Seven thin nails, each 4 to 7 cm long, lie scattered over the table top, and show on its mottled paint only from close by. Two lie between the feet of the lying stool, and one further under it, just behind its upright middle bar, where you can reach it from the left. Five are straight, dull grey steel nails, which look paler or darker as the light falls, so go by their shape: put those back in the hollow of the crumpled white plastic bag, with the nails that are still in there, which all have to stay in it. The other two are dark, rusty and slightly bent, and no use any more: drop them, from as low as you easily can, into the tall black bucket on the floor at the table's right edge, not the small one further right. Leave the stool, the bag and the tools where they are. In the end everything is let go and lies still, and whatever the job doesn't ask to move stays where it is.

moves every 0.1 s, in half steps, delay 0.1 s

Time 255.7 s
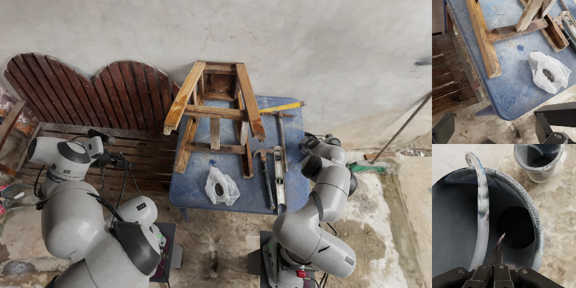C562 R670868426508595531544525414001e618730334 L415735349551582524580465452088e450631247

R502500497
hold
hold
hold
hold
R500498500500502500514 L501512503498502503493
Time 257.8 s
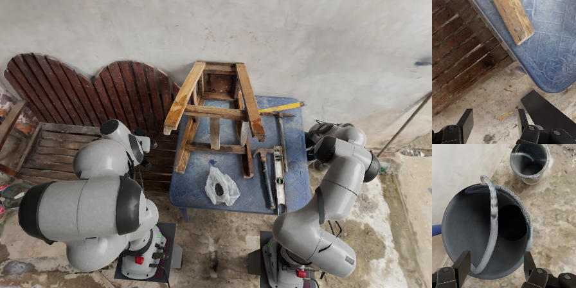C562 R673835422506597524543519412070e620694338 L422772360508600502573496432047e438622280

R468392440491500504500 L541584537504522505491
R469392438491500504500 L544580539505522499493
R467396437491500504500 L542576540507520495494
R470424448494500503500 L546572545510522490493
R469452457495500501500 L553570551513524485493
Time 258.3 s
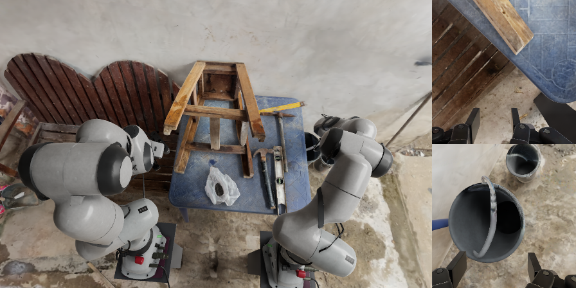C562 R672818417506598521542516411070e618678336 L431785366506600505561501421038e427624301

R473476463 L550562549512522484493
R476490470 L553554556512526479492
R480494475 L556546562514528476493
R481492480 L548534557513524477494
R486490485 L551526564513526473500
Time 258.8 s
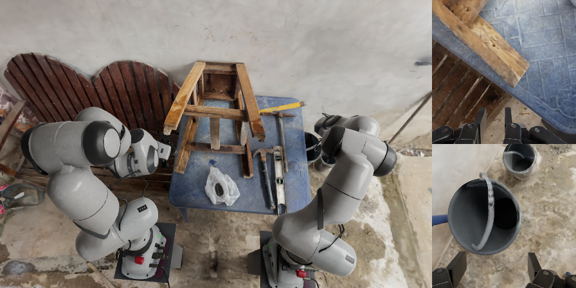C562 R669816414505598519542515411070e616673334 L442794374518598511550500413024e414632317

R492490491 L557520570514528471500
R496494495 L548512562512524475500
L552510567513524473500
L557508570512526470500
R505504503 L554506563510524474500
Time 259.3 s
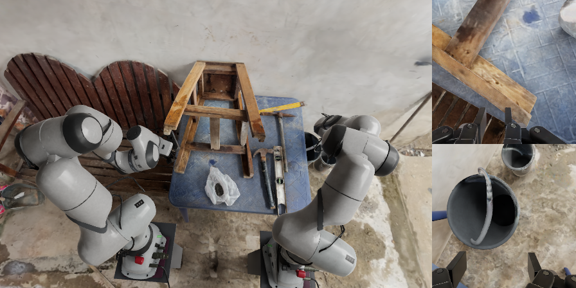C562 R668815412505598518542515410070e615670334 L452795385535593514537500407024e400642326

R504504505 L556510567509524473500
R504504505 L557512570506526473500
R502504504 L556510567508526474500
R502504504 L558514572505526475500e430596534
R502504504 L557516574505528475500
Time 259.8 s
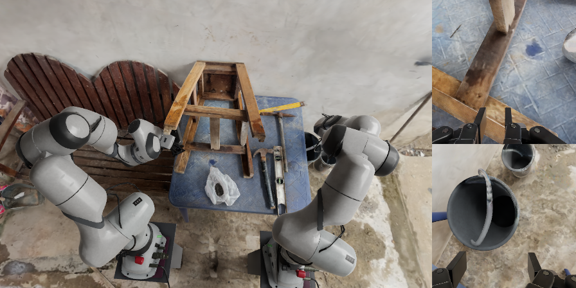C562 R668815413505598519542515411070e615670334 L463796396550586512525499403024e388655331

R501504503 L555520573503526479500
R501504503 L555524578503526479500
R501504503 L557528577504526481500
R501504503 L557530574502526485500
R501504503 L561536574503526488500
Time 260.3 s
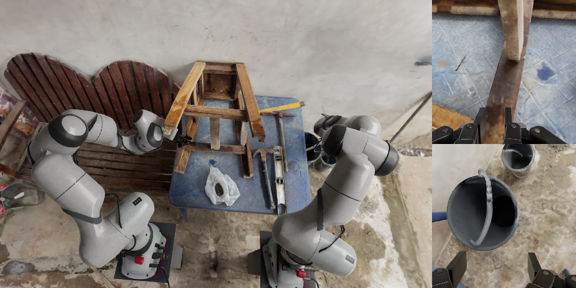C562 R668815413505598519542515411070e615670334 L473799409562579506512498401024e382670338

R502502504 L563540575503528490500
R501502505 L555538569502526492500
R501500505 L555542569502526497500
R501500505 L554546570501526498500
L542542559503522499500
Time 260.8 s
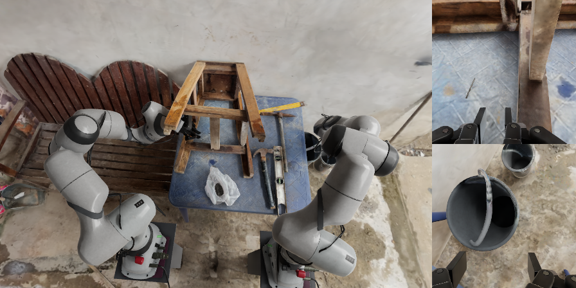C562 R668815413506598519542515411070e616671334 L485804422567574497498498400024e387685347

L542546559503522502500
L541552558504522505500e571558545
L539554557503522506500
L540552555504522509500
L540552539503516506500
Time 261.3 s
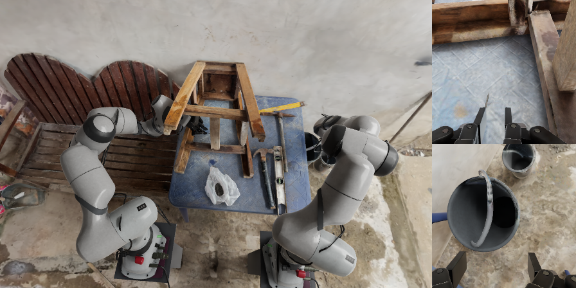C562 R668815413506598519542515411070e616671334 L493809430567574492489499401024e395694353

L536550525503512506500
L528548511501510505500
L515538506501508505500
L507534504501508505500
L504528505503508506500
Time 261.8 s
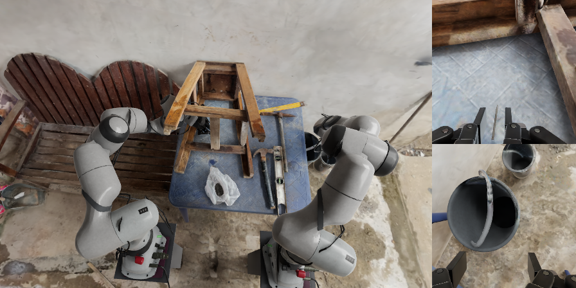C562 R668815413506598519542515411070e616671334 L500816432567574490487498401024e403700356

L502526504503508506500
L502526504503508506500
L501526505503506506500
L500526504503506506500
L497524505506506506500
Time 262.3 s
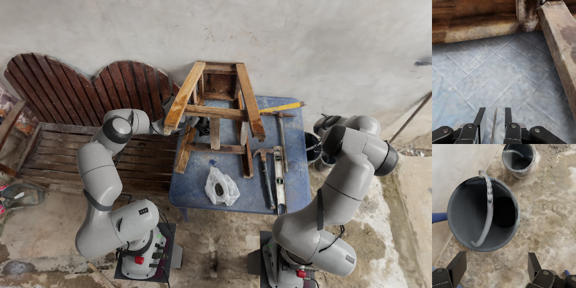C562 R668815413506598519542515411070e616671334 L502819432567574490487498401024e404703357

L496524507506506506500
L495518509506506506500
L495516509505506507500e522496506
L495512509505506507500e522494506
L495510509505506507500
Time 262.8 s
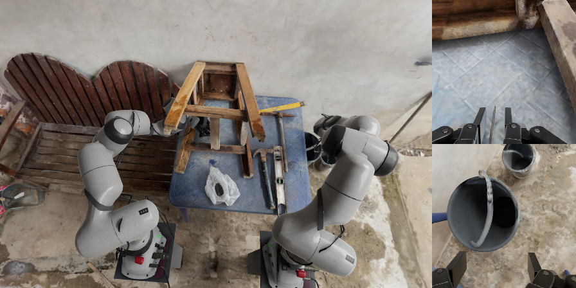C562 R668815413506598519542515411070e616671334 L502821431567574489487498401024e405704357

L495508509506506506500
L493506508506506506500
L494504506504504505500
L494504503502504504500
L493504500
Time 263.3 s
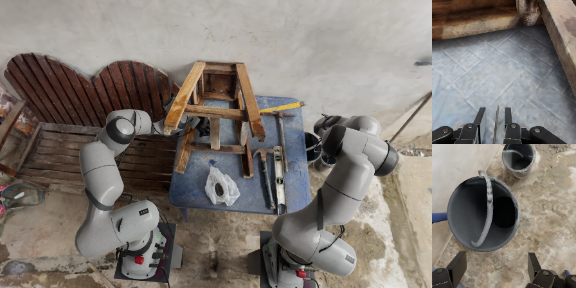C562 R668815413506598519542515411070e616671334 L502821433566575490485500401024e406704357

L494504499
L493504496
L493504496
L493504496
L493504496
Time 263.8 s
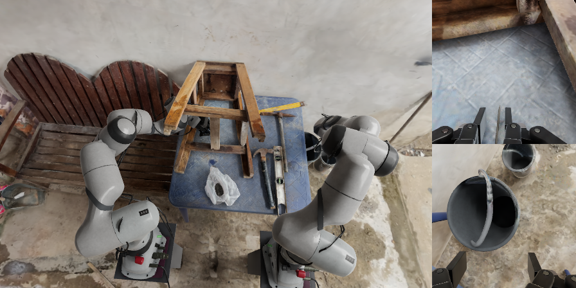C562 R668815413505598519542515411070e616671334 L502821433565575490484500401024e407704358

L493504496
L495504497
L496504495
L496504495
L496504495499500502491
L496506495499500502491
L498506496499500502483
L500500496500498500490
L503500495500498500487
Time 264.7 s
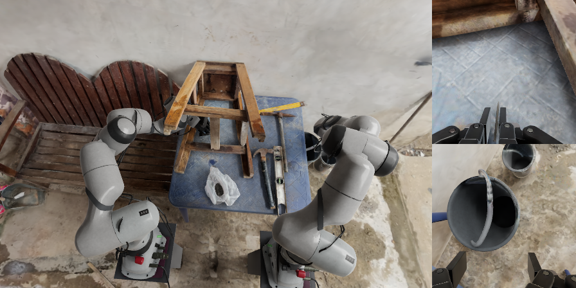C562 R668815413505598519542515411070e616671334 L501821433564576489484499401005e407703358

L505500496500498500495
L502486497
L499470497
L484448500
L471428502
